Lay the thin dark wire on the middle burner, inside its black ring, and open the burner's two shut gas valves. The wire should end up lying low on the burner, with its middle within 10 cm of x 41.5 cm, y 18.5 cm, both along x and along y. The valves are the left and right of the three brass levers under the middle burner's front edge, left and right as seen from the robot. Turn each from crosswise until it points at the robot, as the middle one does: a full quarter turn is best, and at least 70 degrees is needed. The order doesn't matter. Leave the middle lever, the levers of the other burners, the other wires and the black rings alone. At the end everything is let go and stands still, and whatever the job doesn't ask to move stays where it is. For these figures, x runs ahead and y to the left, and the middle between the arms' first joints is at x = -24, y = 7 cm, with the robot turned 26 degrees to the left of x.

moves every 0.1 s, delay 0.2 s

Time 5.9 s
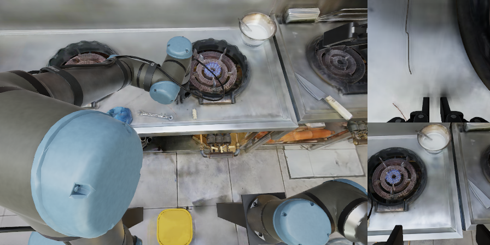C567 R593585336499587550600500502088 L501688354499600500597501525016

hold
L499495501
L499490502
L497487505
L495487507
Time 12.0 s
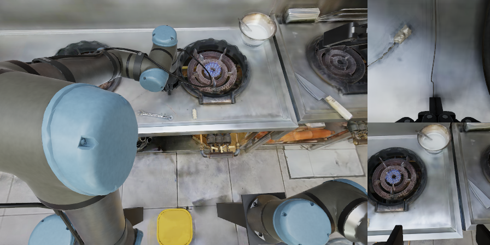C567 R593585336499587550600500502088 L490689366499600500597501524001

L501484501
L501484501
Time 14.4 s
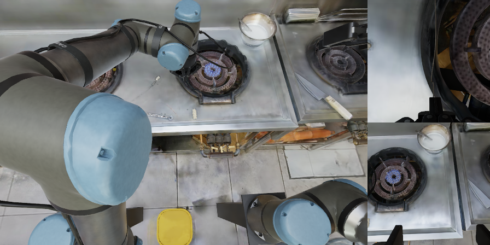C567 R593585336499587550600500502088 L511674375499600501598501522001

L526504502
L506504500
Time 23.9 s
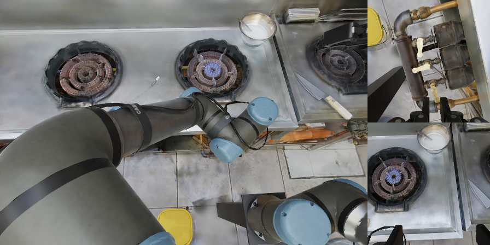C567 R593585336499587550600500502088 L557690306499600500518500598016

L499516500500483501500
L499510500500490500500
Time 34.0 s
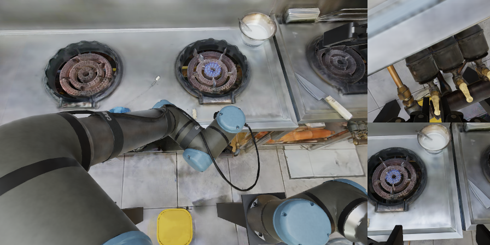C567 R593585336499587550600500502088 L535696304500600500594500465016

L501487501500500500540
L501487501500500500540
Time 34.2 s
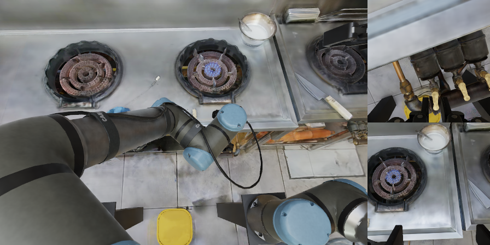C567 R593585336499587550600500502088 L535693304500600500596500471024

L501487501500500500540
L500486500500500500530
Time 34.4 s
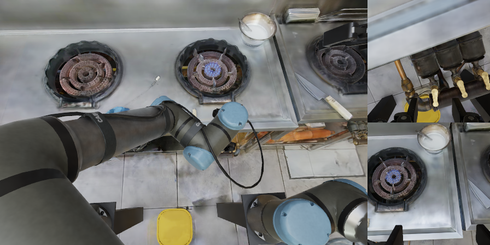C567 R593585336499587550600500502088 L535691304500600500596501471051

L500486500500500500517
L500486500
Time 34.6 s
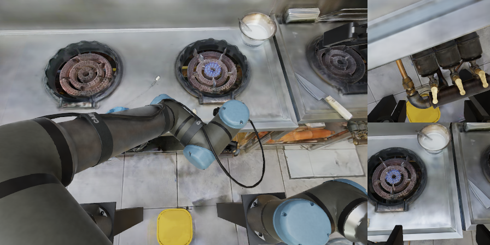C567 R593585336499587550600500502088 L535689304499600500596501471078

L501492501
L501496501
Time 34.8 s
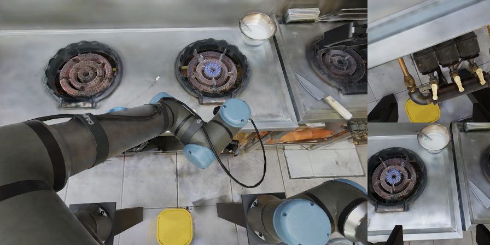C567 R593585336499587550600500502088 L535686303499600500596501471087

hold
hold
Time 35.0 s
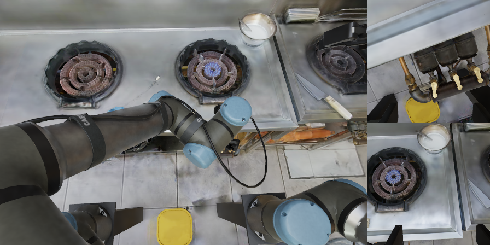C567 R593585336499587550600500502088 L535685304500600500596501471087

hold
L496490501500498500500
L484462502500492500500
L467427501501484500500
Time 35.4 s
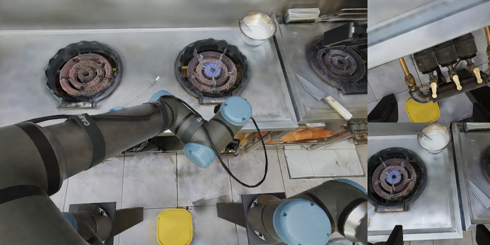C567 R593585336499587550600500502088 L535685304500600500596500471087

L453403495501479499500
L446401485501478499500
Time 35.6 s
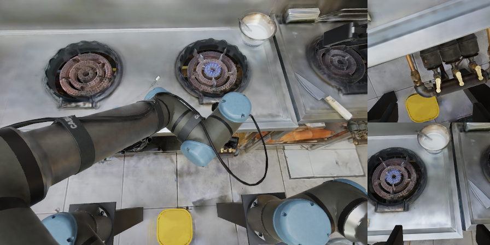C567 R593585336499587550600500502088 L532677304499600500597501477087

L449416479500480500500
L463445482500486500500
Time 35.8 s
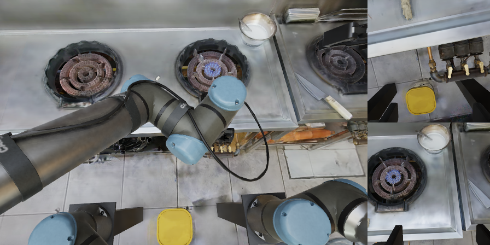C567 R593585336499587550600500502088 L523658302500600501600500491087

L483476491500493500500
L496494498
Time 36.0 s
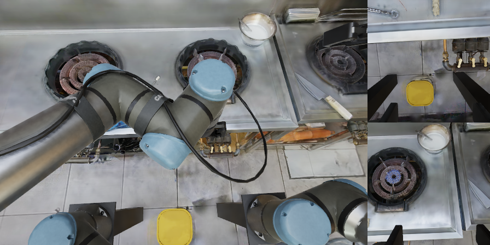C567 R593585336499587550600500502088 L514644298500600500600500503087

hold
hold
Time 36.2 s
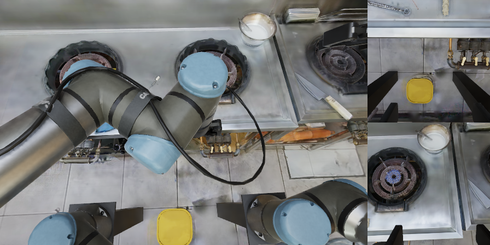C567 R593585336499587550600500502088 L511640297500600501600500507087

hold
hold
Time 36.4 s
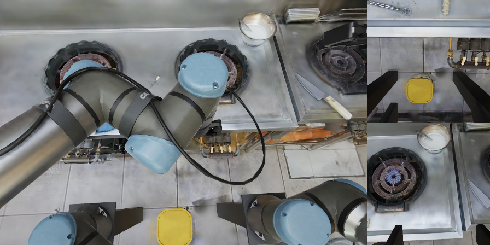C567 R593585336499587550600500502088 L511640297500600501600500507087

hold
hold
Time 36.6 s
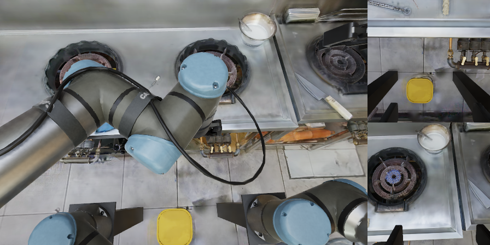C567 R593585336499587550600500502088 L511640297500600501600500507087

hold
hold
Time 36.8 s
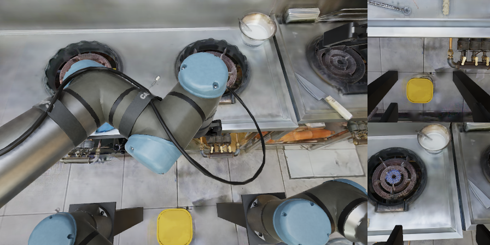C567 R593585336499587550600500502088 L511640297500600501600500507087

hold
hold
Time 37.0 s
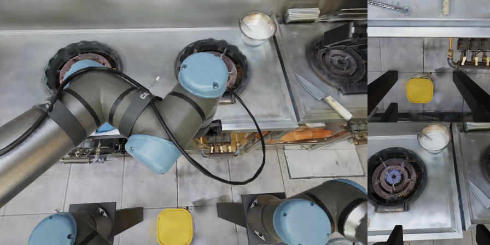C567 R593585336499587550600500502088 L511640297500600501600500507087

hold
hold
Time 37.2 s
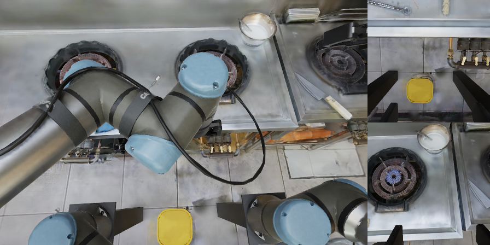C567 R593585336499587550600500502088 L511640297500600501600500507087

hold
hold
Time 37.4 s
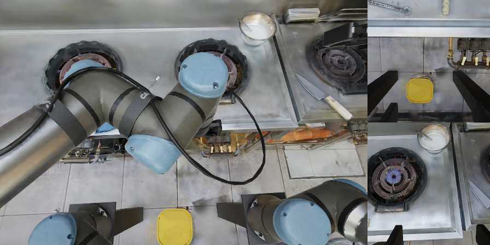C567 R593585336499587550600500502088 L511640297500600501600500507087

done
